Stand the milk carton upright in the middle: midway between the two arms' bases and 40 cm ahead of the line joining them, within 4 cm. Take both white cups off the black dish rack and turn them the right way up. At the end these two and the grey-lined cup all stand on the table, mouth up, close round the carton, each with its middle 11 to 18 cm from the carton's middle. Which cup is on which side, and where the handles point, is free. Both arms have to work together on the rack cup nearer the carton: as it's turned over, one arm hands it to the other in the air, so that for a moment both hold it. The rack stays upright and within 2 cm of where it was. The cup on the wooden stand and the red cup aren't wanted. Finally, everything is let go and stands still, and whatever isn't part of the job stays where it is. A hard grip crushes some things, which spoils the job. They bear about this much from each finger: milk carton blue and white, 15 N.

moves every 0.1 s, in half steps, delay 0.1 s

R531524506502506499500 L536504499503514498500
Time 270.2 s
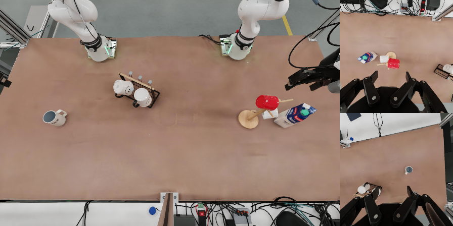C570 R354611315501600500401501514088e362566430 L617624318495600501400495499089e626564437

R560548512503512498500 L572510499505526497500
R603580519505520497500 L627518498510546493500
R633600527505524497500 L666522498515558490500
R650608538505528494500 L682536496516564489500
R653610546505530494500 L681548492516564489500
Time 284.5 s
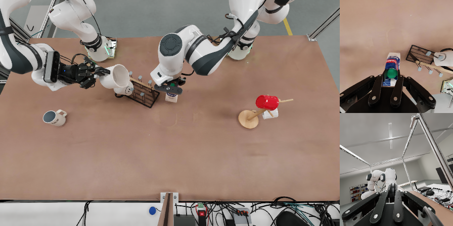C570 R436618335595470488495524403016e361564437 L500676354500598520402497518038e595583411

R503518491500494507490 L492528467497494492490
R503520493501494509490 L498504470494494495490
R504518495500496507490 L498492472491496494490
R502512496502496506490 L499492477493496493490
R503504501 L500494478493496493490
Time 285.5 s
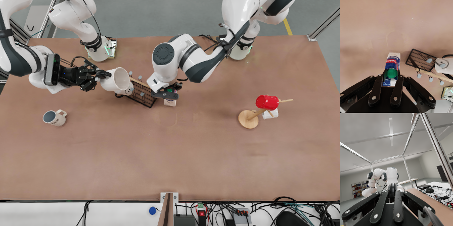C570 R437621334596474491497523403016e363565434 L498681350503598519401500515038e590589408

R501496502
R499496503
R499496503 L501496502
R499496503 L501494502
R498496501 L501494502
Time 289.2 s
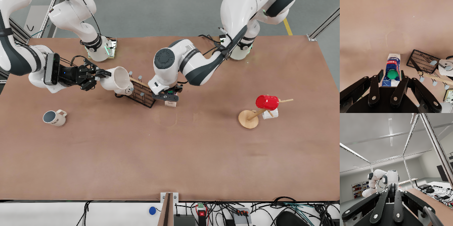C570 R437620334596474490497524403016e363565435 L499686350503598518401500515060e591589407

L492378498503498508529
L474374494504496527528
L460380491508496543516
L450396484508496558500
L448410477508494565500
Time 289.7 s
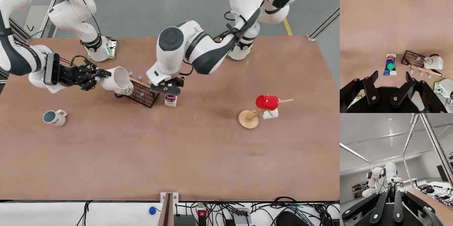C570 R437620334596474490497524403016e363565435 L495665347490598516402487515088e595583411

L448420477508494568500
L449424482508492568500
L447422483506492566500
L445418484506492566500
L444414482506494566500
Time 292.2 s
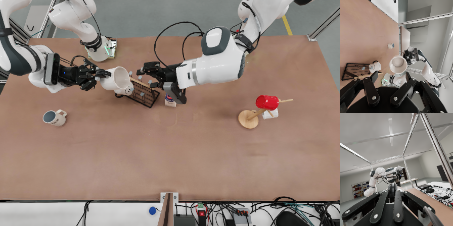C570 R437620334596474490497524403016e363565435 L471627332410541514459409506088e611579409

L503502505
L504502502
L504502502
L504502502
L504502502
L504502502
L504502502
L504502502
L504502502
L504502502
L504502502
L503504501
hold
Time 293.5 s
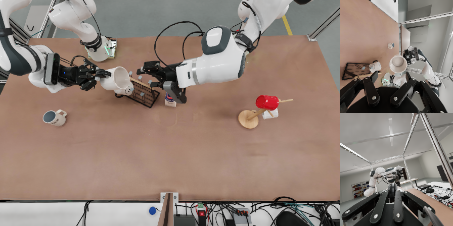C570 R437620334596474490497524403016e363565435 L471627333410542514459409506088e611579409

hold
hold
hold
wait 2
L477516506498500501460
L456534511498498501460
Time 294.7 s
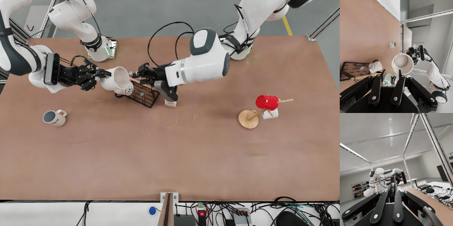C570 R437620334596474490497524403016e363565435 L463636339411544514457410505045e606581407

L433534483498500508500
L439522479497500507500
L442518479497500507500
L442518479496498505500
L441522482496498505500
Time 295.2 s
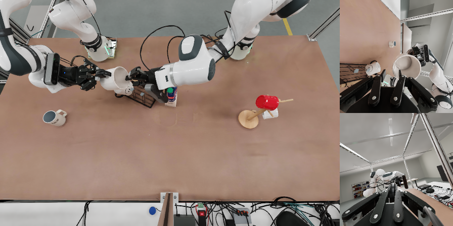C570 R437620334596474490497524403016e363565435 L453642340410542514458409504045e601587404

L453520481
L466516479
L477510477
L483508475
L484506477
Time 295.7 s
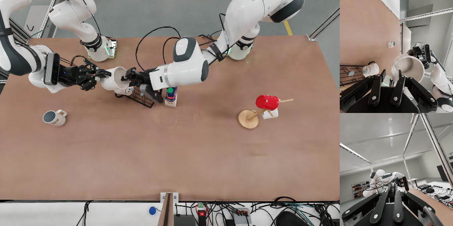C570 R437620334596474490497524403016e363565435 L449644341410541514459409504045e598590402

L484508480
L486508483498500501460
L487506487499500503460
L491500494501500502460
L494496499501500502471
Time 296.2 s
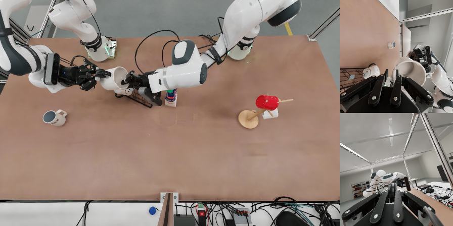C570 R437621334596474490497524403016e363565435 L447645338410541513460409506022e597592400

L499496503500500500486
R501494502 L502498503500500500491
R501494502 L502498503500500500491
R501494502 L502498503500500500491
R501494502 L502498503
R501494502 L502498503
R501494502 L502498503
R501496502 L503498505
R501496502 L503500505
L503500505
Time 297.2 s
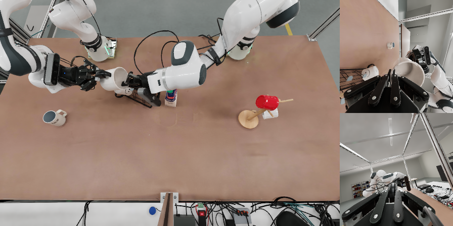C570 R437621334596474490496523403016e363565435 L447644337409540513460408506009e596593400

L502502503
L504502502
L504502502
L504502502
L504502502
L504502502
R500500500502500499533 L504502502
R500500500502500499533 L504502502
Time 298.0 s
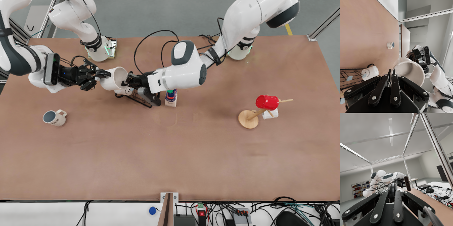C570 R437620334596474490497523403016e363565435 L447644337409540513461408506009e596593400

R500500500502500499533 L504502502
R501504497500502500525
R495506493501504502513 L502494496
R494506492 L503490493
R494506492 L501490494
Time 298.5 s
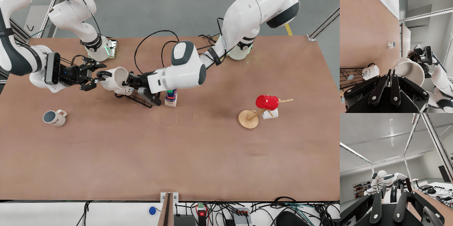C570 R438620335596473492498523403049e363565435 L447646338410540514460409506009e596593400

R494506492 L501492497
R494504492 L499496498
R495502496
R496502498
hold
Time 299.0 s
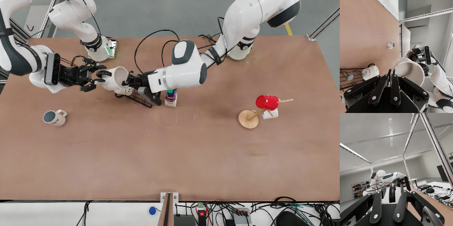C570 R437620334596474490497524403049e363565435 L447644338409540513460408506009e597592400

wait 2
R465510505
R431518509
R396532515504500499539 L516502520505492489491
R377544526507500503539 L537504540508482480491
R401560529524504510539 L568506567515470465491
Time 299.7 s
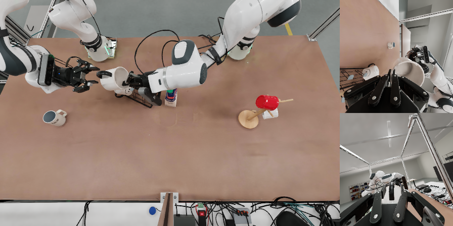C570 R427622333595474486493525403055e361565435 L448645338410541513459409504009e597591402

R432568532540508516527 L596504590516462453491
R468568534555510520515 L617504604516456445491
R487558541561512521500 L631504606515454441491
R492546544561514521500 L639506606514452439491
R491540547560514520500 L639510603514452442491
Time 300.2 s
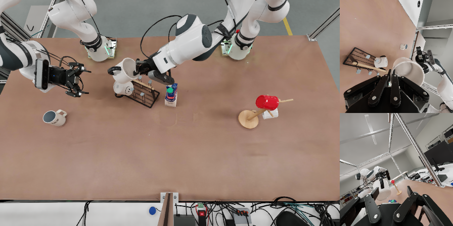C570 R415638334595490470479550416088e355564442 L461646354423564501437424482009e601575421

R488540547560516520500 L636514603515452444491
R487544545561516521500 L634516602518454444491
R485550542561516521500 L631516602518454444491
R486552539559516522500 L627514600516456445491
R485552535560518524500 L624512599516456445491
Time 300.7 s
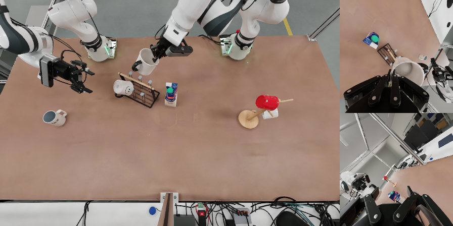C570 R413649339590517459461575447088e347564460 L483647374451587493425454453009e609565445

R485554532560518524500 L621512599516456445491
R487554531560518524500 L616536595514458447491
R486554529560518524500 L612560593513458448491
R483556529560518524500 L591608573508466456491
R483558524560518524500 L575646556507474464491
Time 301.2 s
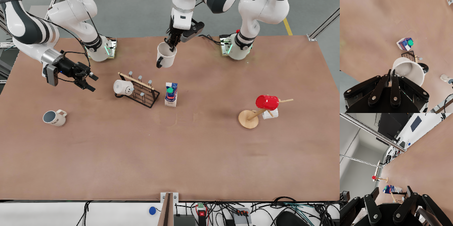C570 R410661343579546460445583486088e348565467 L504652393485599497432487428009e614563456

R483560524560520524500 L549674529503484476491
R481564522561520526500 L527690511500492486491
R482570520563520527500 L506696498498498494491
R481574515564520529500 L493698497
R481576511564520529500 L487680499
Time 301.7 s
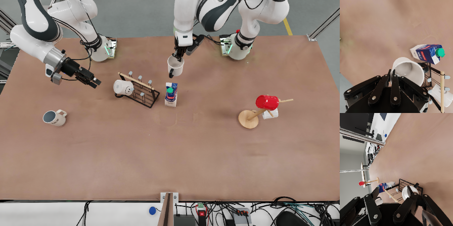C570 R407671349567569472436572526088e353564467 L513683399498600498439497421009e610564450

R483576507565518528500 L484660501
R485576506567518527500 L481632501
R483576507569518526500 L482608498
R483576507569518526500 L483570500
R483576507569518526500 L482538502
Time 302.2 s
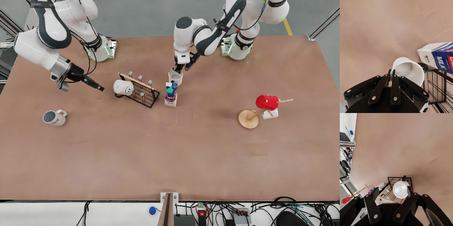C570 R405683352553585493434546560088e359563457 L514710399499600499439499421009e602569433

R485566506559514522500 L482512502
R485556503550510519500 L481498501496504501491
R488538501533504513500 L481496501496504501491
R490522500521500510500 L486498500
R491510501515498507500 L491502501
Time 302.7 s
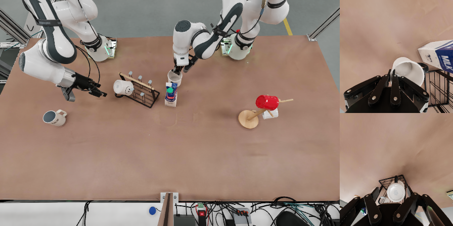C570 R403692354546588513438521576088e364563442 L512712399498600499438498421009e600571430

R492504503510496508500 L500506500
R491502504509494506500 L502506499
R492502506509494506500 L502506499
R494504502508496504500 L500506500
R494506499505498504500
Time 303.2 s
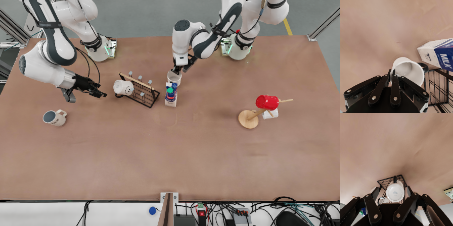C570 R403693354544588517437517576088e365564440 L512713399498600498438497422009e599571430

R496506498
R499506498
hold
hold
R501496502
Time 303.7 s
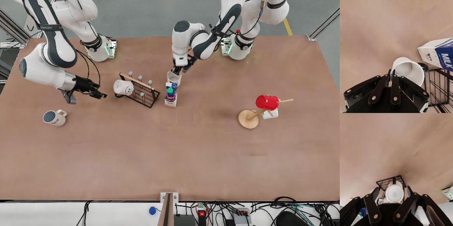C570 R402694354542589519436514576088e365564438 L511713399498600499438498422009e599572429

R501496502
R501496502
R501496502
R499496503
R499496503
R499496503
R499496503
R499496503
R499496503
R499496503
R501498504
hold
R501502504
R501502504
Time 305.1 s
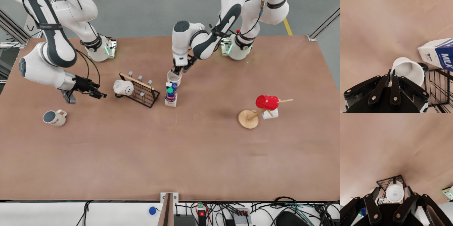C570 R402693353543589519436515576088e365564438 L511713399498600499438498422009e599572429

R499502503
hold
hold
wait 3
R512530504500500500461 L503510501
R525558507500498500461 L503522501
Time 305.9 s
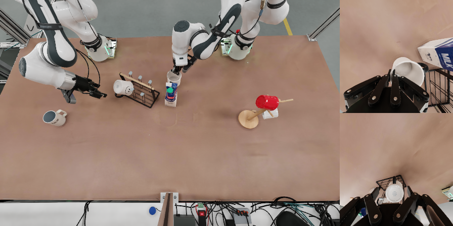C570 R402693354543589519436514576088e365564438 L511713399498600499438498422009e599572429

R536584509500498500462 L503534501498500501491
R547602504500498500477 L504546502
R546598500499500498492 L501544504
R540588494 L497536507
R533574492 L493526507501498504531
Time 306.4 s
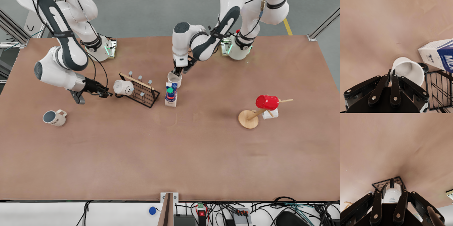C570 R407704358540589520436511576049e368565434 L513716398500600497437497423009e598572428

R530564491497498495500 L493520507499498503531
R529560492497498495500 L492516506499498503531
R532560493497498495500 L495514506499496503521
R526550492497498495500 L496482505501498502509
R519538489497498495500 L499448506
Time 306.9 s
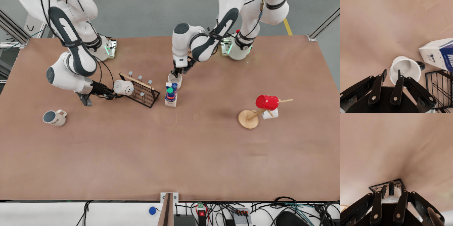C570 R411713359540589521436511576049e371568427 L512717399499600497437497422040e597573428

R513528487497498495500 L498410497501502504540
R510520483495500493500 L498378489499504506540
R512516482495500493500 L491354462493516515540
R512518482495500493500 L485342443489524522536
R509518484497498495460 L476342422485532532523
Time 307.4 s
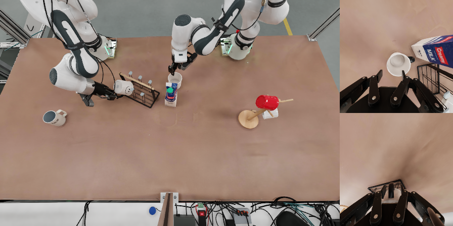C570 R412715359541589520436512576049e372568425 L507703396492600496435491424071e602569434

R506514488499498498460 L468348411483536539511
R506510491499498498460 L459354405482540544500
R504504495500500500465 L455360402482542544500
R503498498500500500480 L452364402482542544500
R501496502500500500483 L445362399480542545500
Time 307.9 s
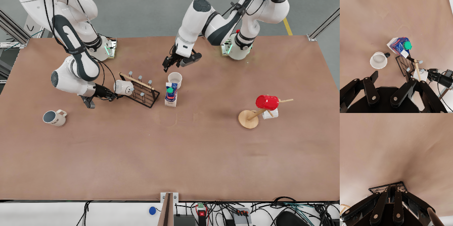C570 R413718358542589520436514575017e373570422 L499675379464593490425465444088e610564445

R501484494500500500483 L441364397481544547500
R499472488500500500483 L439368397481544547500
R496458481 L434376397482546549500
R491448480 L430384398484548550500
R478432481 L422394394485548552500
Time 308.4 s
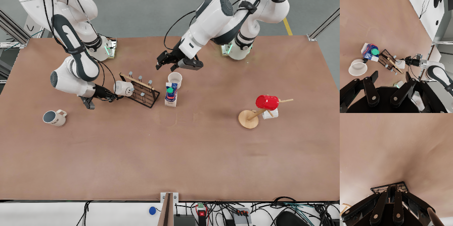C570 R413716355543589518436515575017e372570423 L489650360437577491428437471088e611565443

R466418482 L419400389486548553500
R457406483 L417408387486548553500
R452398490505502504490 L417412387486546553500
R453388498505502504490 L426426400488540550500
R457382505505502504490 L434436414489532544500
